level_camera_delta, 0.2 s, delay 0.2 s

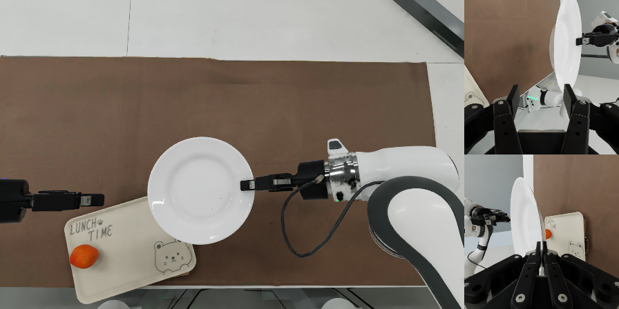R 42 541 18, -90 43 -6, 43 90 2, 5. L -254 510 -11, 88 48 0, 48 -88 -4, 55. Camera 872, 2 99 16, 100 -2 0

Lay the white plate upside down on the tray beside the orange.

R498499503500500500495 L530498511497492493499
